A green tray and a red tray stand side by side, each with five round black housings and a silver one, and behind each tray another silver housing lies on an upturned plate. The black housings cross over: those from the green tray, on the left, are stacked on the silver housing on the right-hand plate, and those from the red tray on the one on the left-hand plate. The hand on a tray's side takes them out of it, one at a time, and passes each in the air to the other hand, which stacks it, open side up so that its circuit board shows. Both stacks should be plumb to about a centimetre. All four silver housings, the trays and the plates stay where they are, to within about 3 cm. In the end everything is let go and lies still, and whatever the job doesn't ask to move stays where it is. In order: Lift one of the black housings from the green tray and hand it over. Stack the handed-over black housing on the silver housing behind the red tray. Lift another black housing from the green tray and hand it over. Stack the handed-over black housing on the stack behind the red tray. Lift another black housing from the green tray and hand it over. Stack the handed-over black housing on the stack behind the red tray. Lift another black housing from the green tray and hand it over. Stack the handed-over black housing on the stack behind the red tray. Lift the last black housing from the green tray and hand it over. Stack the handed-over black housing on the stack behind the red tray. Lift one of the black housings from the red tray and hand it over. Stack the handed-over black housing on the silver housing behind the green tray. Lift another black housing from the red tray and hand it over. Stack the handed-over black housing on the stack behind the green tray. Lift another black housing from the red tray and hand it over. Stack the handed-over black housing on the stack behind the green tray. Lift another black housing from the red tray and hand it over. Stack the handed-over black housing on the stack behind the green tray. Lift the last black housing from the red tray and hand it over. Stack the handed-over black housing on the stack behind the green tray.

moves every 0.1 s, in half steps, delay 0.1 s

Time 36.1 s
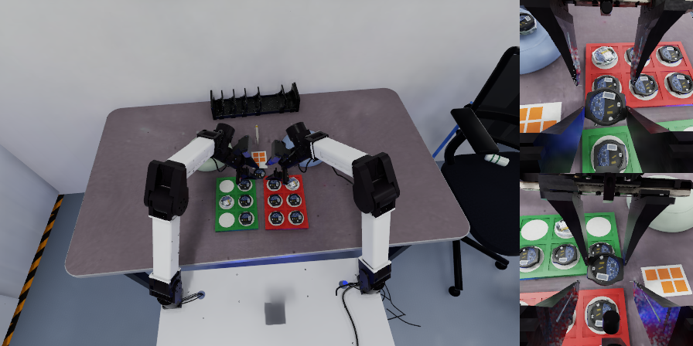C556 R500707391430571502502500600060 L494706392571571499500498400046

R481512500
R487508502501500498500
R491506501
R494504500
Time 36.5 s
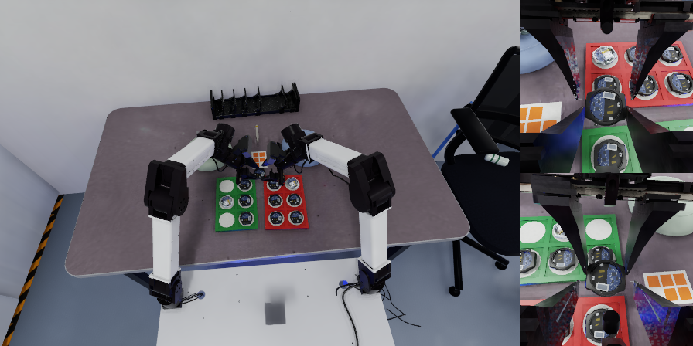C556 R497708391430571502502499600060 L494706392571571499500498400046

R498504499500500500472
R498504499500500500472
R500504500498500499484
R500504500501500498488
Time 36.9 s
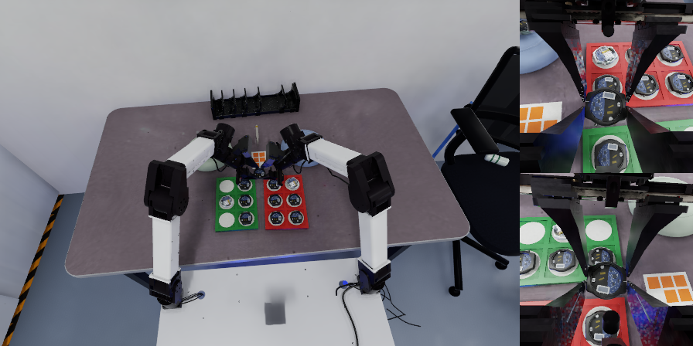C556 R497708391430571502502499600046 L493706392571571499500499400046

R500504500501500498488
R500504500501500498488
L500498500500500500516
L500498500500500500516
R512502502500506500490 L496498501500500500512
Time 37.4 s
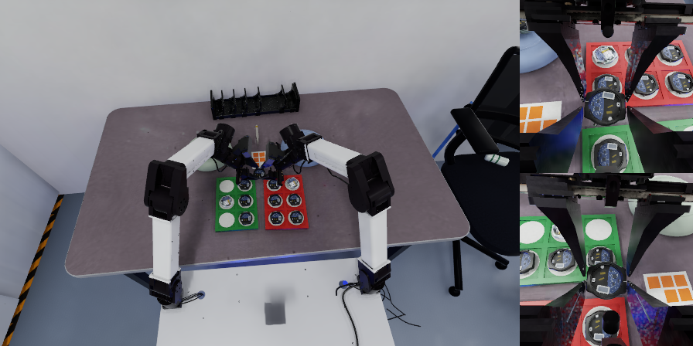C556 R497709391431572502502499600046 L493707392570571499500498400059

R524498504499512502490 L491496501
R550494514499522502490 L483496501500498500500
R566490523499526502490 L476494503
R549492518499518502490 L482492503
